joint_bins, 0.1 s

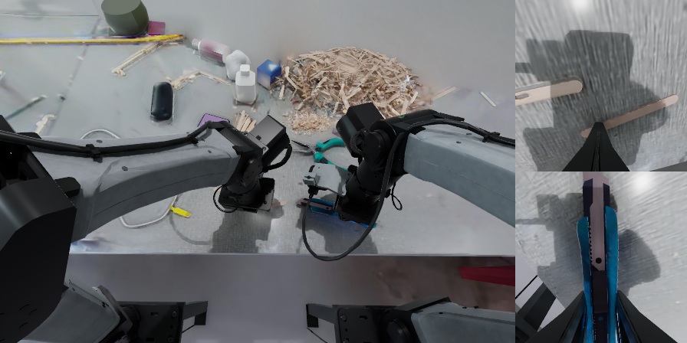R joints 17 88 52 -59 -2 -50, 215 -178 47, -9 2 -100, 91 -40 -9, 28. L joints -42 105 63 -44 6 -32, 235 16 15, -1 -13 -99, -17 -98 13, 0. Camera 58 3 547, 44 1 -90, 1 -100 0

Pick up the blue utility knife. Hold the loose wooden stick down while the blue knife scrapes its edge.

104 126 127 126 122 106 0 128 127 131 123 128 133 0
